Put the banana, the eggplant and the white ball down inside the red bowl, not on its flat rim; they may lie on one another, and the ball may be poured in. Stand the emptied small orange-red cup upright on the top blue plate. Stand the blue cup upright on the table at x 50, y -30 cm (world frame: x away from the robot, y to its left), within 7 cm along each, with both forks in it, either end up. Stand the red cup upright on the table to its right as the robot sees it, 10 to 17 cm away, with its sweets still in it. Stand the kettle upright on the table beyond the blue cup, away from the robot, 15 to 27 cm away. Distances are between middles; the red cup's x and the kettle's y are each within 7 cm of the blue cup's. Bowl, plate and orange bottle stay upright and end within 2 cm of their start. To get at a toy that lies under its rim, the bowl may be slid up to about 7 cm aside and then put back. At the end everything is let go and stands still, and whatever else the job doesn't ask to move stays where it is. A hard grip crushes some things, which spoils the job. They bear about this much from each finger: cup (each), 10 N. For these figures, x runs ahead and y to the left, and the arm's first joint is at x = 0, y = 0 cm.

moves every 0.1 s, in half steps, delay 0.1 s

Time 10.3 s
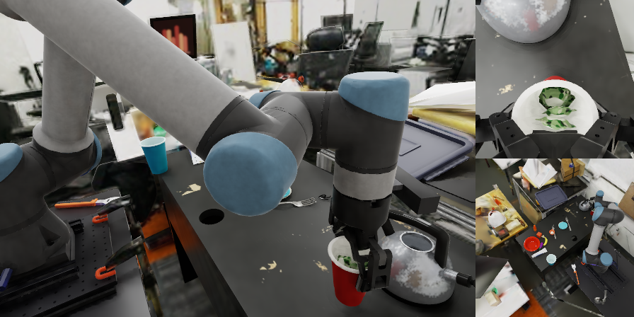C525 R539588331500600500508500400071

R498544501
R497538502
R497530502
R497522502501500502514
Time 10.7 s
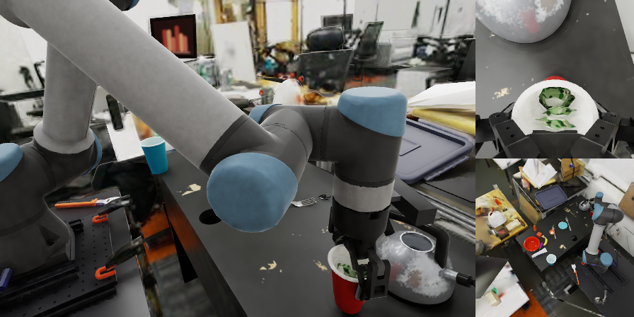C525 R539593331500600500508500400071

R498516501501500502514
R498512501500500500514
R498508501500500500514
R498504501500500500505
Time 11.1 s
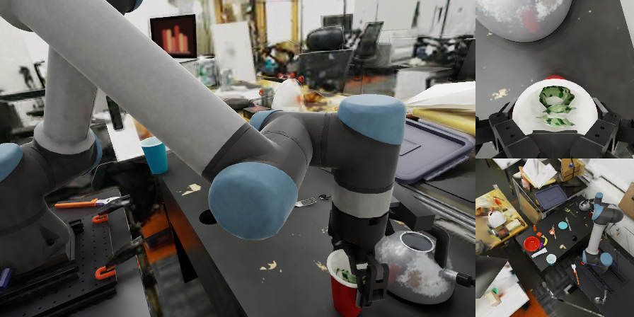C525 R539595331500600500508500400085

R498504501
R498456501
R498408501
R498368501500516500500
R500340500500534500500
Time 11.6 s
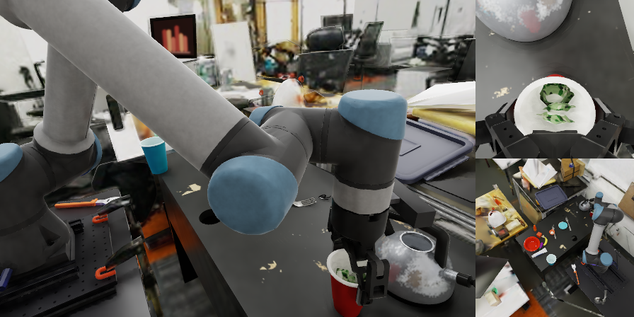C525 R539592331500600500508501400085

R500370500499532498500
R502406499499526498500
R502442499499516498500
R502466499499508498500
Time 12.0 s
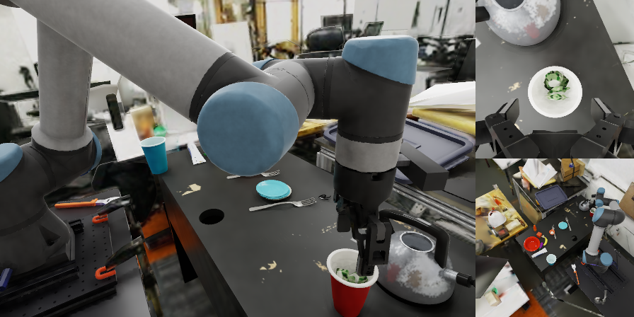C525 R539576331500600501495500400085

R502478499
R502484499
R502488499
R502492499
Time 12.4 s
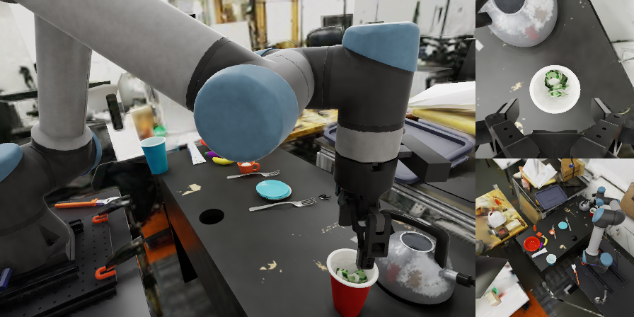C525 R539574331500600500493500400085

hold
hold
hold
hold
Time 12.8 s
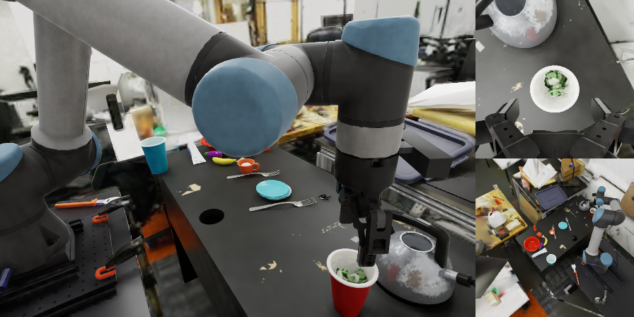C525 R539573331500600500493500400085

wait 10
R501502502501502502500
R511500503500508500500
R522498506500516500500
R539494508500528500500
R553492511500540500500
R566490515500550500500
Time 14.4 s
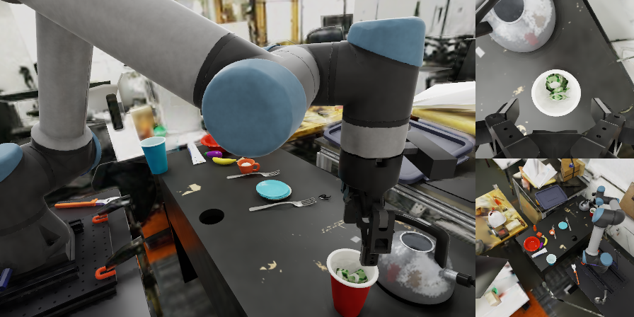C525 R541573332500600500488500401085

R577490518500558500500
R586490522500566500500
R591490526500570500500
R595490528500574500500
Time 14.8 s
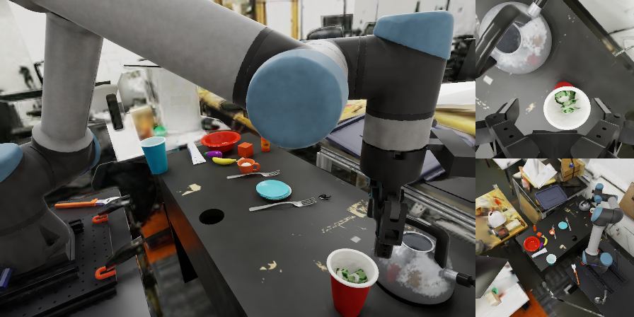C525 R552572334500600500462500408085

R594492531500576500500
R592492535500576500500
R586494536500574500500
R579494537500570500500
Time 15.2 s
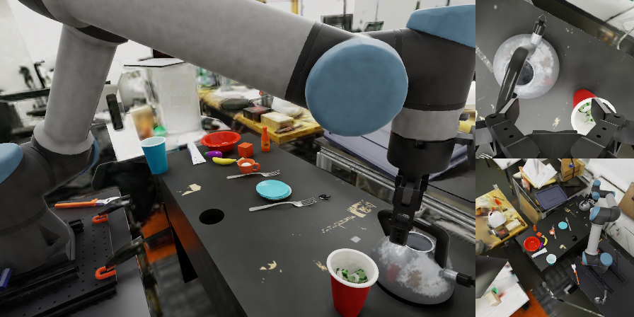C525 R563572338500600500435500424085

R571496535500562500500
R560496532500554500500
R549496525500544500500
R534498519500532500500
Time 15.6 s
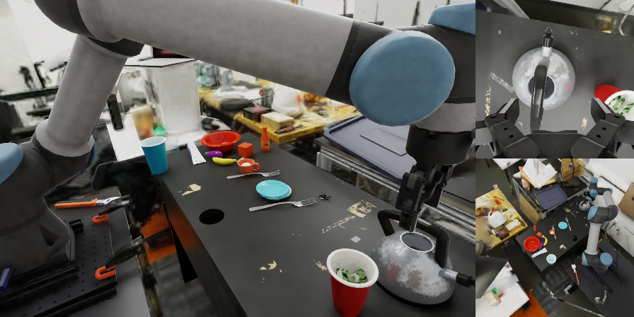C525 R570571342500600500419500441085

R523498512500522500500
R513498506500512500500
R506498503500506500500
R503498501
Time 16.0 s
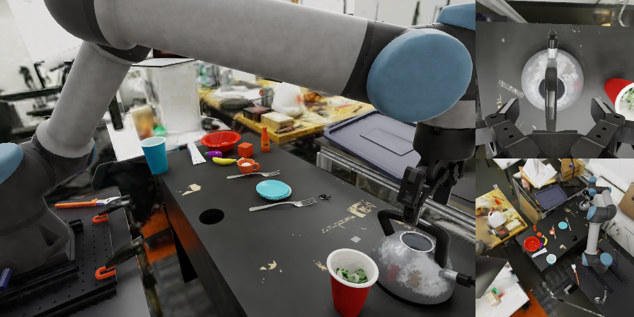C525 R574571344500600500413500450085

hold
hold
hold
R503508501500498500465
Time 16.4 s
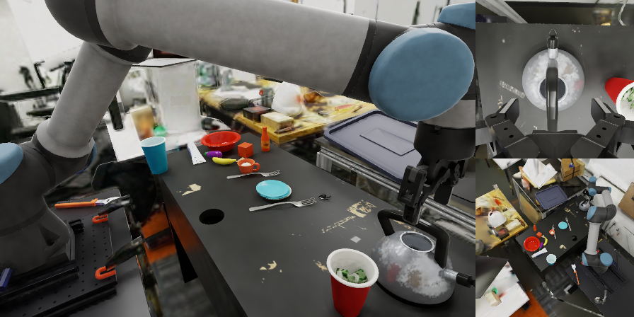C525 R574571344500600500413500451085

R506518503500498500465
R508528502500496500465
R508534502
R506538503500496500476
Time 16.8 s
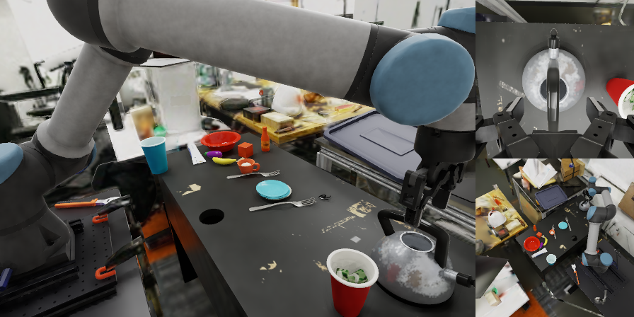C525 R574573344500600500413500450066

R505540501500496500491
R503536501
R500532500
R500524500500498500460
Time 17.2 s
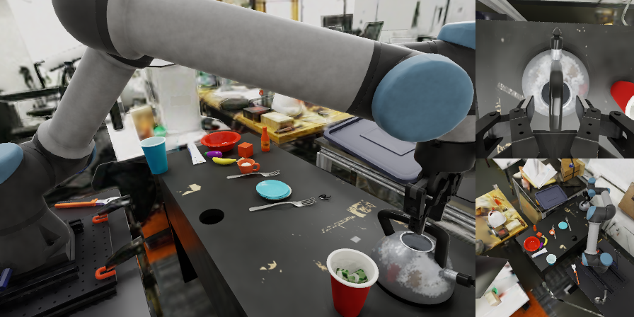C525 R575577344500600500414500449050

R498518501500498500460
R498512501500498500460
R498508501
R498506501500500500461
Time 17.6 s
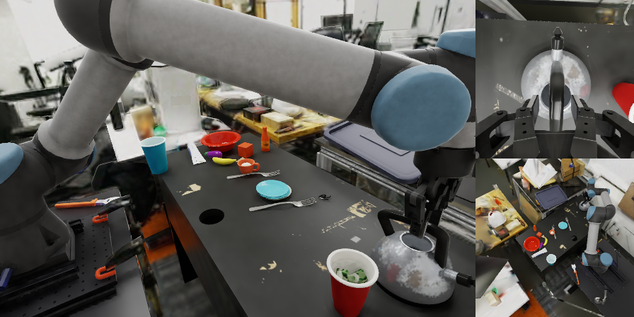C525 R575579344500600500414500449032

R498506501500500500476
R497504499500500500484
R497504499500500500483
R496490500501500502483
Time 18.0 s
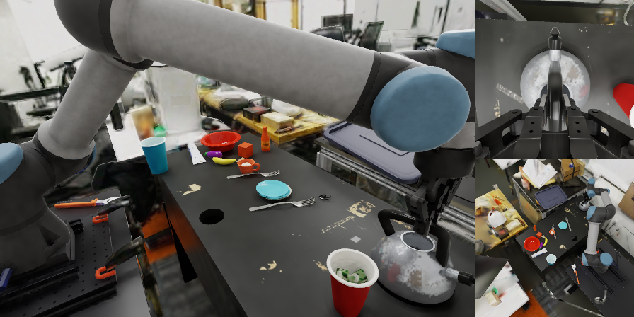C525 R575579344501600500414500449017

R496476500
R492460526
R488444551
R487430574
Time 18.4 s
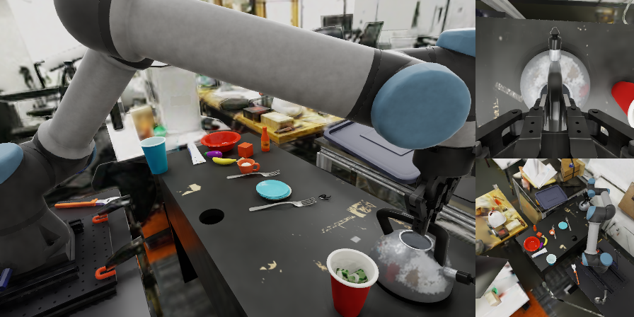C525 R575578345499600500414500449017

R485420590
R483418598
R480416602
R479416604
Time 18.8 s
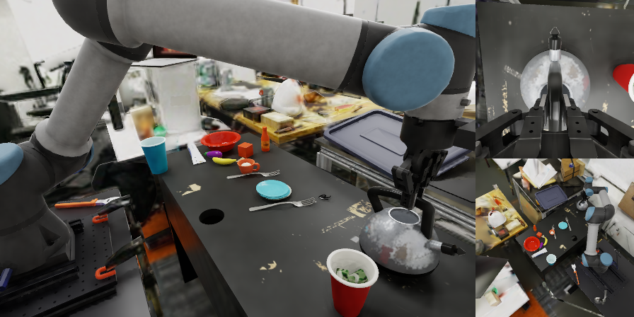C525 R573569356499600500414499449017

R478416605
R478416605
R478418605
R484434581
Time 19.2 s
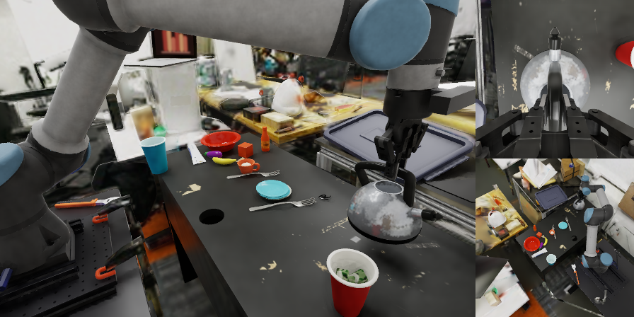C525 R570561369499600500414499449017

R490450554
R495464531
R497474515
R500478507
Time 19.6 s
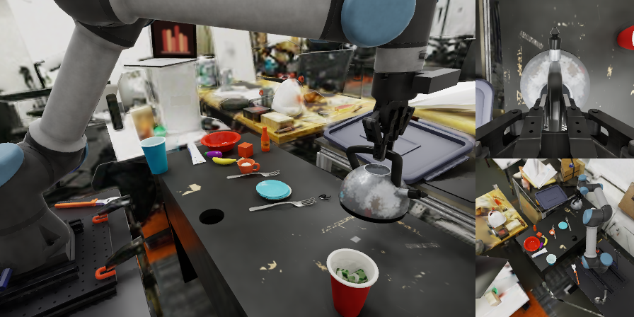C525 R569557375499600500414499449017

R500482504
R501484502
R500488500
R500494500
